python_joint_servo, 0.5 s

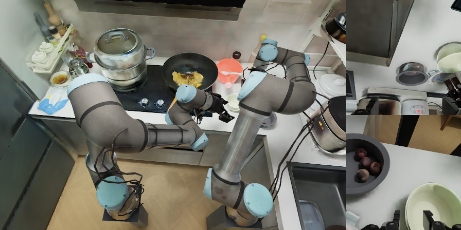R joints 69 -49 66 -77 -90 -24, 609 -374 94, -47 19 -86, 1 98 21, 34. L joints 34 -77 121 -185 -106 13, 405 -216 221, 19 -76 -62, 97 24 0, 87. Camera -162 49 1031, 55 1 -84, 4 -100 1
right.servo_j([1.202, -0.859, 1.157, -1.337, -1.568, -0.417])
right.gripper.move(0.034)
left.servo_j([0.590, -1.342, 2.120, -3.225, -1.846, 0.225])
left.gripper.move(0.087)

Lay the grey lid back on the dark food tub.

right.servo_j([1.201, -0.867, 1.159, -1.339, -1.569, -0.420])
